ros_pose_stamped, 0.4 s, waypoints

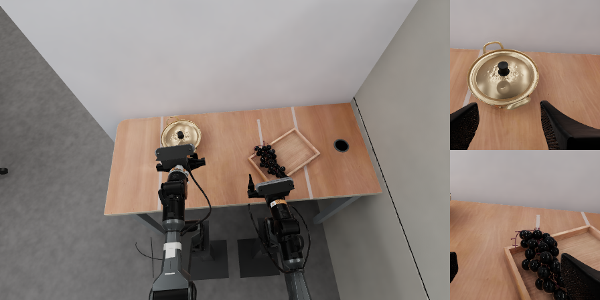R 177 -121 131, 93 14 -34, 16 -99 2, 100. L 241 165 194, 80 1 -60, 7 -100 6, 61. Camera -161 18 995, 46 0 -89, -4 -100 -2
right_pose: {position: {x: 0.1767, y: -0.1213, z: 0.1306}, orientation: {x: -0.817, y: -0.069, z: -0.571, w: 0.038}}
right_gripper: {position: 0.0998}
left_pose: {position: {x: 0.2414, y: 0.1648, z: 0.1940}, orientation: {x: 0.893, y: 0.044, z: 0.447, w: 0.014}}
left_gripper: {position: 0.0605}

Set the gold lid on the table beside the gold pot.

left_pose: {position: {x: 0.3448, y: 0.1895, z: 0.1671}, orientation: {x: 0.964, y: 0.054, z: 0.259, w: -0.007}}
left_gripper: {position: 0.0598}
